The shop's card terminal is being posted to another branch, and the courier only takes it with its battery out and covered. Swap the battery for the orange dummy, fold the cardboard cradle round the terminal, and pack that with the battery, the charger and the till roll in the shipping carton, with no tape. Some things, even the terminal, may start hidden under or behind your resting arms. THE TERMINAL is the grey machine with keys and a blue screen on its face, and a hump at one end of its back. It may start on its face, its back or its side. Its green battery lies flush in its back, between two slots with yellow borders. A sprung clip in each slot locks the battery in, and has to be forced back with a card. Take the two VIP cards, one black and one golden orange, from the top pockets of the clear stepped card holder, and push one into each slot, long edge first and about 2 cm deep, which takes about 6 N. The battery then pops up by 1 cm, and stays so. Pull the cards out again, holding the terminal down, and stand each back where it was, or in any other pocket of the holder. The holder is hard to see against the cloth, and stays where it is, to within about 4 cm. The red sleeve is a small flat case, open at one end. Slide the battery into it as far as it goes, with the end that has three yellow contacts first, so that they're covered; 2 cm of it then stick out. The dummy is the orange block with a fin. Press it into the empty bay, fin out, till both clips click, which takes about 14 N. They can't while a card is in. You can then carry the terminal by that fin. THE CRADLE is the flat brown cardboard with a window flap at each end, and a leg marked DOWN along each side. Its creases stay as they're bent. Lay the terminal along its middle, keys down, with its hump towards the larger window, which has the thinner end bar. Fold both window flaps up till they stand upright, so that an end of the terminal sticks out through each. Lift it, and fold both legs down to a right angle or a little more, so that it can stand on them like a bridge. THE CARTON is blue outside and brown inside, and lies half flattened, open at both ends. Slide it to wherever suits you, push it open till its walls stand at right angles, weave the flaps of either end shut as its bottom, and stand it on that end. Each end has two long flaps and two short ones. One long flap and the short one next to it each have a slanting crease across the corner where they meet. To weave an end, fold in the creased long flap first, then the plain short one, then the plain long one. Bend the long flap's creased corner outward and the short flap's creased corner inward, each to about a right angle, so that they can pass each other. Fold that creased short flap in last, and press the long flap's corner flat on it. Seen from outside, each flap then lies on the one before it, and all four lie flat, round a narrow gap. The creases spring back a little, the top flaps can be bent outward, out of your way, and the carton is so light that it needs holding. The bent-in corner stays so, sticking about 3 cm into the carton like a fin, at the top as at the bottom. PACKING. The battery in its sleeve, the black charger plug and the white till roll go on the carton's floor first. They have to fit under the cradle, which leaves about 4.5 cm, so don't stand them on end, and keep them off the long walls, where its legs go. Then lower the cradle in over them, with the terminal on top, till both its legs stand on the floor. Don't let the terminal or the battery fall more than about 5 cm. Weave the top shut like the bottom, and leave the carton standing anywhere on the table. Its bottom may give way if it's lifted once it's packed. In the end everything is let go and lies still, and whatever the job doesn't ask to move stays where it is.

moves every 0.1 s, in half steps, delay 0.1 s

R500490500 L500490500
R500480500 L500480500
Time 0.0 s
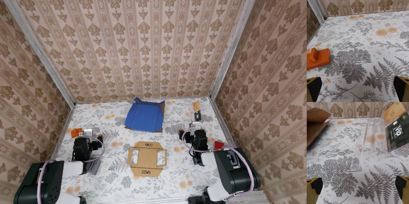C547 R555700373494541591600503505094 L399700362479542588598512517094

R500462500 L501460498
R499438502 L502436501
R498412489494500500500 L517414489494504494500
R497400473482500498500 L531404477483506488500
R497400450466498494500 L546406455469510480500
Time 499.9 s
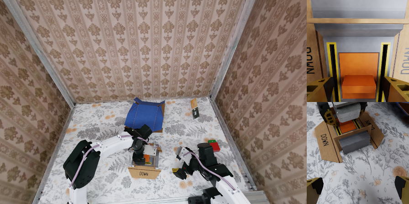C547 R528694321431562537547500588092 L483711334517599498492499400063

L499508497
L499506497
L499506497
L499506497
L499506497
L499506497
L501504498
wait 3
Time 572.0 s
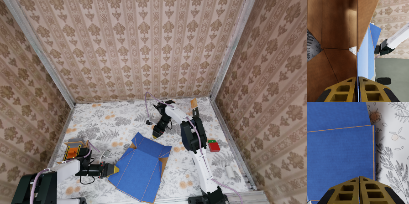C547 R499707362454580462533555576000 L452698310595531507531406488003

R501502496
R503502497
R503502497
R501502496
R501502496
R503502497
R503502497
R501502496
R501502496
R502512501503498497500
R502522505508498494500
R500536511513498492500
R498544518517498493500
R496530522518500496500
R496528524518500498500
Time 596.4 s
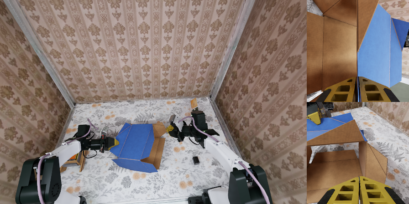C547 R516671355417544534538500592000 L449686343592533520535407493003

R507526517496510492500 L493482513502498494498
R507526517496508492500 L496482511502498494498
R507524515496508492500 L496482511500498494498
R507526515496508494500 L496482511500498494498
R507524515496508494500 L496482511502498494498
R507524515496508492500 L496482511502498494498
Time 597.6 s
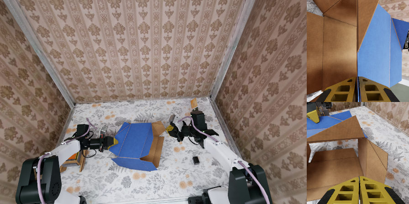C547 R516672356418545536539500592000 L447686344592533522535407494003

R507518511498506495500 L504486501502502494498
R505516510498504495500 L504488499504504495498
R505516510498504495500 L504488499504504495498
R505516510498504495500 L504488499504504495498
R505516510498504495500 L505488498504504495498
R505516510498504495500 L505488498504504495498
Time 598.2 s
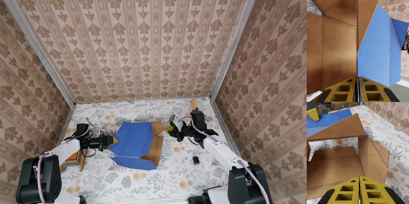C547 R516673356418545536540500592000 L447686345592533522535407494003

R506512508498504495500 L505488498504504495498
R504506506 L505488498504504495498
R503500503 L505488498504504495498
L505488498504502495498
L505490498504502495498
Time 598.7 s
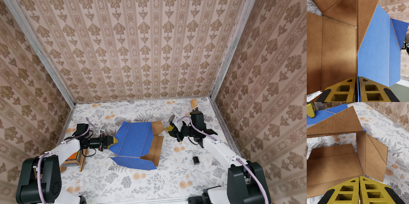C547 R517675357420547536542501591000 L447686345592533522535407495003

L505490498502502494498
L506490496502504494498
L506490496502504494498
L505490498502502494498
L505490498504502495498
L505490498504502495498
L506490496502504494498
L506490496502504494498
R499496502 L505490498502502494498
R499496502 L505490498504502495498
L505490498504502495498
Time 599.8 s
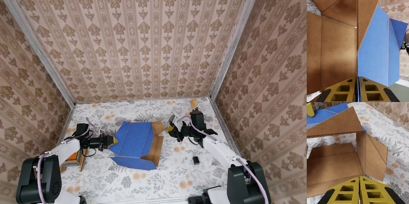C547 R517675357420548536542501591000 L447685345592533522535406495003

L504492495502502494498
L504492495502502494498
L506492496502502494498
L506492496502502494498
L506492496502502494498
L504492495502502494498
L504492495502502494498
L503492497
L503494497
L503494497
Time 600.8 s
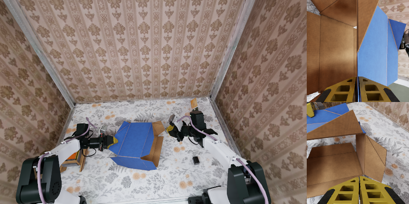C547 R517674357420548537542500591000 L447685345592532522534406495003

L503494497
L503494497
L503494497
L503494497
L503496497
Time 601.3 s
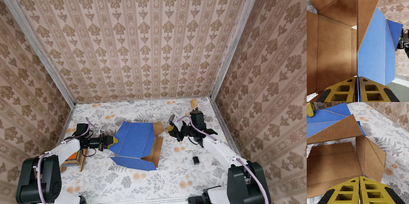C547 R517674357420548537542500591000 L447685345592532521533406495003

hold
hold
hold
hold
hold
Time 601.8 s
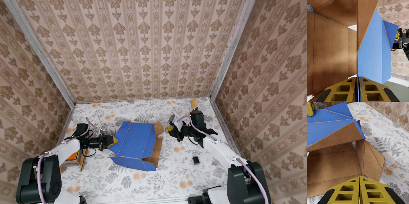C547 R517674357420548537542500591000 L447684345593531521532406495003

hold
hold
hold
hold
hold
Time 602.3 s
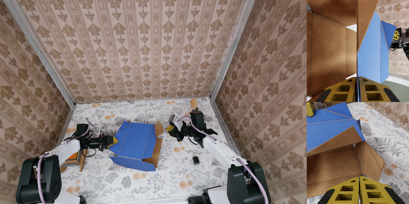C547 R517674357420548537542500591000 L448684345593530521532405494003

hold
hold
hold
hold
hold
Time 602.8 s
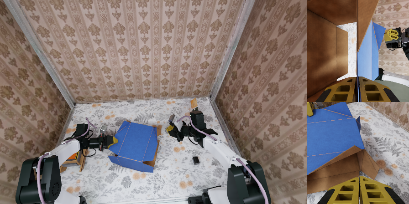C547 R517674357420548537542500591000 L448684345593530521532405493003

hold
R485508505
R473516511
R474514512
R477510517
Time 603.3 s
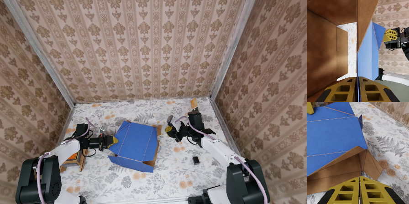C547 R514677357420549534540501592000 L448684345593530521532405493003

R480504520505506504500
R478506520505504504500
R481506519505504504500
R484506515503506503500
R486504514502506505500
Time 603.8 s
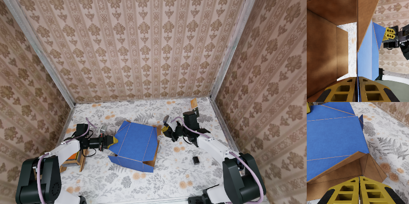C547 R510679359420549535540500592000 L448684345593530522532405493003

R487504512502504505500
R487508512
R488510511
R493506508
R497502508
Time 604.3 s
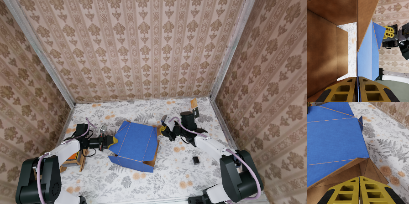C547 R507680360420548535540500592000 L448684345593530522532405493003

R500500506
R499502504
R499502504
R501502504
R501502504
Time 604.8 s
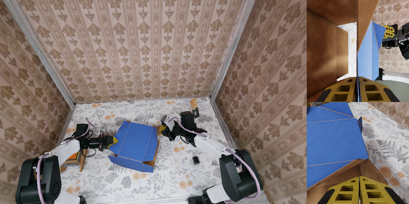C547 R507680361420548536540499591000 L448684345593530522532405493003

R499502502
R499502502
R499502502
R499502502
R499502502
R501504503
R502506501
R503510499
R501512496
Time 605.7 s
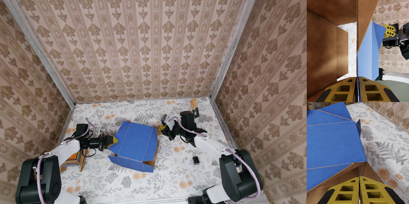C547 R507679362419546537541499591000 L448684345593530522532405493003

R501512496
R504512495
R502514494
R502514494
R502514494
R502514494
R502514494
R501512496
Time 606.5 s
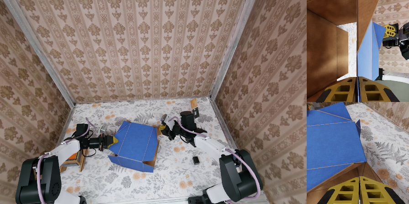C547 R507679361419546537542499591000 L448684345593530522532405493003

R501506498
R501502498
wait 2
R492498497
R484494497
R478492496
R477486500
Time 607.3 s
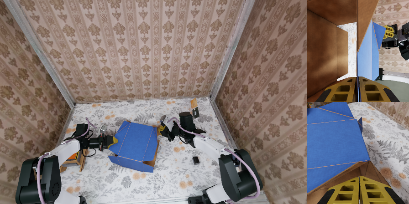C547 R505680360420547536541500591000 L448684345593530522532405493003

R476482502
R475478506
R472476507
R469472508
R467472509505502504500
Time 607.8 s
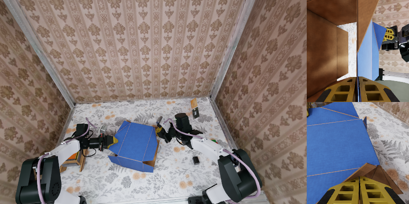C547 R501681358420549536542501591000 L448684345593530522532406493003

R467474509505502504500
R473472510507500505500
R479472512507500505500
R480472508507496505500
R480474508507496505500
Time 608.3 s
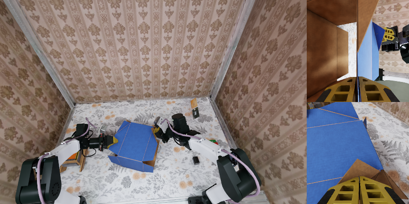C547 R499681359422550538544501590000 L447684345593530522532406493003

R497468503505494504500
R513462500504494506500
R524458498505494504500
R532452492505494504500
R520424469503498499500
R501396443500500494500
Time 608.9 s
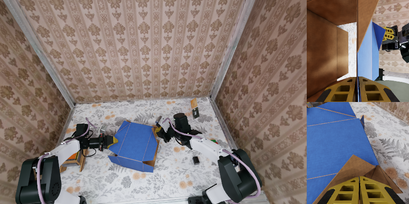C547 R502680359423551538545502589000 L447684345593530522532406493003

R482400426496504488500
R472422418493510483500
R481460423487516478500
R489498428482524474500
R496510439483526475500
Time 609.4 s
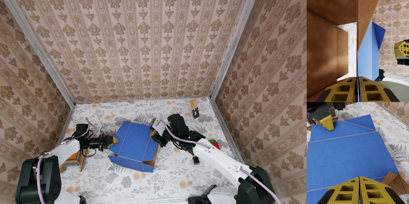C547 R494667344426556536544500590000 L447684345593530522532406493003

R498506446488526479500
R507494469495524485500
R511492481497522490500
R510492489500518494500
R507492487501514496500
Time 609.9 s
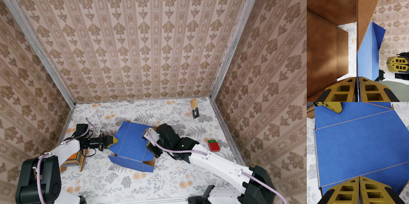C547 R490673333437568536551501586000 L447684345593530522532406493003

R507496487501512496500
R510498489499510496500
R512500491499508496500
R513504492499508496500
R513510492499506496500
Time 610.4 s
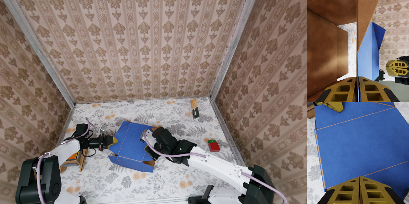C547 R489674331439569539554501584000 L447684345593530522532406493003

R512514489499506496500
R511508493501506496500
R509498499
R508490503
R507488505
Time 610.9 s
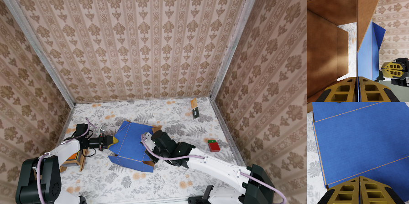C547 R489677329442572538556501583000 L447684345593530522532406493003

R508490503
R508488503
R508488503
R508488503
R506488502
R506488502
R506490502
R506488502
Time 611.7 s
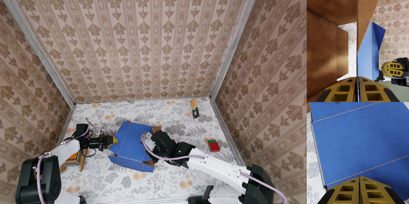C547 R490677330442572539556500583000 L447684345593530522532406493003

R506490500
R506488500
R506490500
R506490500
R506490500
R506490500
R506488502
R504488501
R504492501
R504494501
R503494499
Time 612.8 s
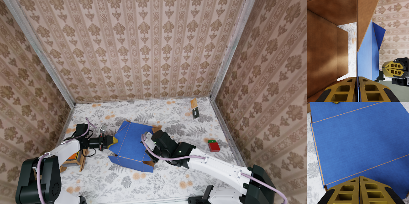C547 R490677330442571540557500582000 L447684345593530522532406493003

R503494499
R502494501
R503494499
R503494499
R503494499
R503494499
R503494499
R503494499
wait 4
R507512498
R512524496
R518534496
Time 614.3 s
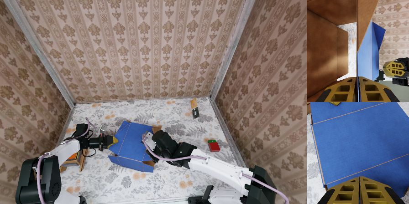C547 R491677329442571541557499582000 L447684345593530522532406493003

R517532500502500505500
R511526504505498510500
R508522507508498513500
R504524508509498512500
R499530508507498511500
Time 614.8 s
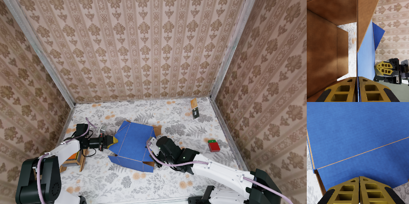C547 R496685327443571541558499581000 L447684345593530522532406493003

R490530509507496511500
R488532511509496512500
R480532514508496513500
R474534514508496513500
R465532515507496511500
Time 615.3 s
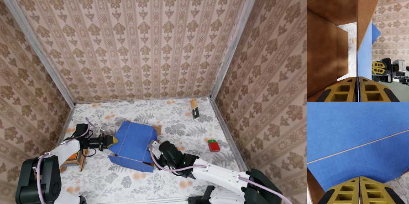C547 R496691327440567544558499581000 L447684345593530522532406493003

R460528516508496513500
R455520518509498516500
R452514515511496517500
R459506513508498513500
R471500511507498511500
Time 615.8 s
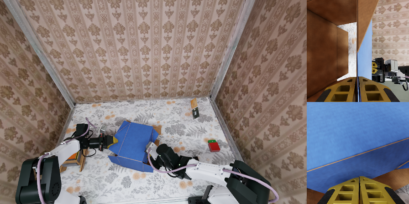C547 R490697330436561546557499582000 L447684345593530522532406493003

R478498507505498510500
R483496507504498508500
R500494500504498508500
R519490494504498508500
R534486487502498505500
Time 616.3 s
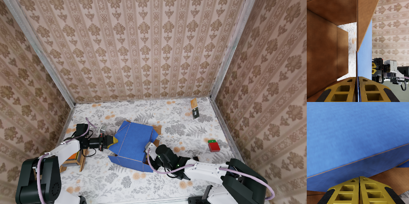C547 R490698329435560546557499582000 L447684345593530522532406493003

R541474485504498508500
R551442476
R561426460
R565412442497492497500
R563412435496492494500
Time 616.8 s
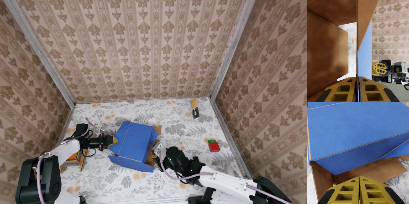C547 R499686325431552551559499581000 L447684345593530522532406493003

R558416427494490494500
R557420418492490493500
R540450410494488494500
R526474409495492496500
R517498428497498497500
